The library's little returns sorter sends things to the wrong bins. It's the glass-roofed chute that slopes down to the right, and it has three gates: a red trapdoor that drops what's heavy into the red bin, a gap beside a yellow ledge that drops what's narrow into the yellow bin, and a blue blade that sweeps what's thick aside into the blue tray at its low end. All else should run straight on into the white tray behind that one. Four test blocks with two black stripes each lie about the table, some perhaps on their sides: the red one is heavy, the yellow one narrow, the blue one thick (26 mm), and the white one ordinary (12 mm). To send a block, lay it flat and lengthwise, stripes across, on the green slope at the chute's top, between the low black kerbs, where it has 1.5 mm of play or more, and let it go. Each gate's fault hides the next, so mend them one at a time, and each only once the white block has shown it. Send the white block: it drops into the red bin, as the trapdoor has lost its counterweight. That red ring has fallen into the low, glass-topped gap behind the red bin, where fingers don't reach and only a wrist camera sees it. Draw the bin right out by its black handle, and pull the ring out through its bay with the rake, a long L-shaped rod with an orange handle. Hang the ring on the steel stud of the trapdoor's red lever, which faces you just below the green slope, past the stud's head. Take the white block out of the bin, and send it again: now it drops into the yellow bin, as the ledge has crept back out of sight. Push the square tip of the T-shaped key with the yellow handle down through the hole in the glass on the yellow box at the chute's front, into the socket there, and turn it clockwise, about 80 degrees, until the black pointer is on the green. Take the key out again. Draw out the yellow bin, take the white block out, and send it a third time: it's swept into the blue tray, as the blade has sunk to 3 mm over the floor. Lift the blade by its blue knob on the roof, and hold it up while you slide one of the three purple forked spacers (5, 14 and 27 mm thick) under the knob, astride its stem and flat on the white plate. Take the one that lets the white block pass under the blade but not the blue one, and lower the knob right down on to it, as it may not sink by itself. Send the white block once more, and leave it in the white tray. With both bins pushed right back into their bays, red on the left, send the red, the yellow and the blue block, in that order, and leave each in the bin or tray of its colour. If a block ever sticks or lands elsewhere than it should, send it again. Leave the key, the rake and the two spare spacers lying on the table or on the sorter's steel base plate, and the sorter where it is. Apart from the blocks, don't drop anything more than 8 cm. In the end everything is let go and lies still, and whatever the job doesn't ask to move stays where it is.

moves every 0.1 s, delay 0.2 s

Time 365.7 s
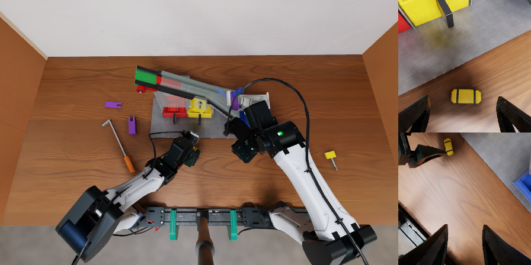C571 R535680295471595511570513570036 L495715309533575557586501449068

L502511502499501500500
L502511502
L501510501
L500507502
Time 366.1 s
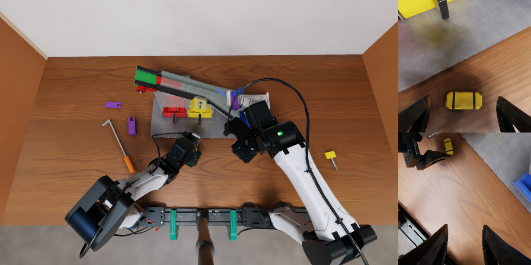C571 R535680295471595511570513570036 L496720309533576556586501449068

L500507502
L500507502
L499508502
L499507502
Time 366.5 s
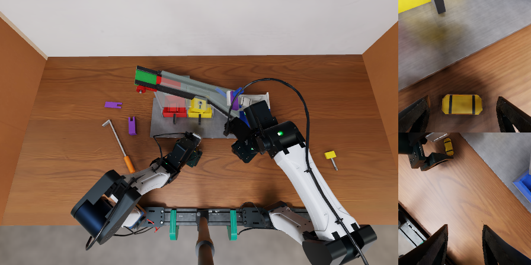C571 R535680295471595511570513570036 L497723309533576556586500448068

L499504502
L498501501
L499500502
L499500502
